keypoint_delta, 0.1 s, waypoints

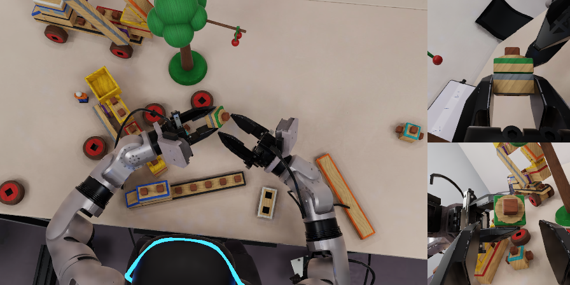R 31 782 249, -81 -14 57, 44 50 75, 53. L 0 779 266, 91 1 42, 29 71 -65, 31. Camera 917, 0 96 27, 100 0 0

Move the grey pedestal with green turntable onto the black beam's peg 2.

R488501508502504503498499496 L500500500490477521508521481
